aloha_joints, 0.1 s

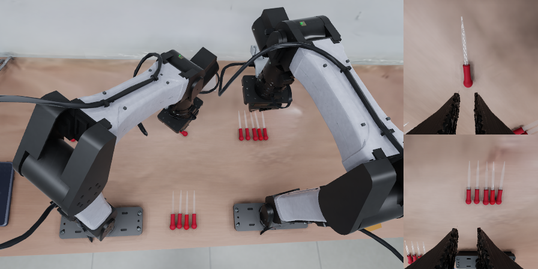R joints 12 88 79 -81 0 11, 255 -163 163, -1 0 -100, 1 -100 0, 22. L joints -39 102 73 -60 0 -90, 250 20 71, 0 -1 -100, 77 -64 1, 18. Camera -5 29 717, 32 -9 -94, -4 -100 9
[-0.675, 1.778, 1.272, -1.050, 0.006, -1.565, 0.19, 0.214, 1.541, 1.378, -1.413, 0.002, 0.198, 0.24]

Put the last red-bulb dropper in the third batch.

[-0.665, 1.818, 1.169, -0.907, 0.003, -1.655, 0.19, 0.214, 1.541, 1.378, -1.413, 0.002, 0.198, 0.24]
